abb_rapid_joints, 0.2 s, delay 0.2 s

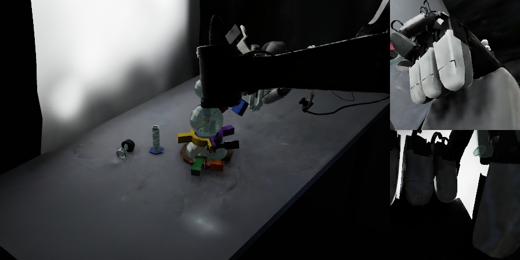R joints -57 -56 43 45 62 -55, 401 -93 126, 22 95 -21, -98 22 -3, 15, tips 43 94 67, 45 52 72, 27 74 5, 40 74 -9, 51 73 -27. L joints 24 -67 50 70 -19 82, 422 -39 205, 49 -17 -86, -22 -97 6, 14, tips 36 -92 67, 35 -51 68, 12 -75 5, 24 -76 -10, 38 -77 -26. Camera -248 942 737, 56 -66 -51, -76 -65 0
T_ROB_R: MoveAbsJ [-56.8,-56.2,42.8,44.9,62.4,-54.6], vmax, fine, tool0;
T_ROB_R: g_MoveTo 14.7;
T_ROB_R: Set_thumb [43.4,93.8,67.0];
T_ROB_R: Set_index [45.4,52.2,71.6];
T_ROB_R: Set_middle [26.9,74.4,4.5];
T_ROB_R: Set_ring [40.3,74.3,-8.8];
T_ROB_R: Set_little [51.3,72.9,-27.1];
T_ROB_L: MoveAbsJ [24.3,-66.9,49.6,70.1,-19.5,81.7], vmax, fine, tool0;
T_ROB_L: g_MoveTo 13.9;
T_ROB_L: Set_thumb [36.3,-92.4,66.7];
T_ROB_L: Set_index [34.6,-51.5,68.5];
T_ROB_L: Set_middle [12.3,-74.6,4.9];
T_ROB_L: Set_ring [24.2,-76.4,-9.7];
T_ROB_L: Set_little [38.0,-77.5,-25.8];

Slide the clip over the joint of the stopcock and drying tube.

T_ROB_R: MoveAbsJ [-56.7,-56.0,42.8,45.1,62.7,-54.7], vmax, fine, tool0;
T_ROB_R: g_MoveTo 0.0;
T_ROB_R: Set_thumb [43.5,94.0,66.9];
T_ROB_R: Set_index [45.4,52.0,71.7];
T_ROB_R: Set_ring [40.3,74.3,-8.9];
T_ROB_L: MoveAbsJ [22.7,-67.6,52.1,88.2,-24.0,65.6], vmax, fine, tool0;
T_ROB_L: g_MoveTo 0.0;
T_ROB_L: Set_thumb [36.3,-92.6,66.8];
T_ROB_L: Set_little [37.9,-77.4,-25.9];
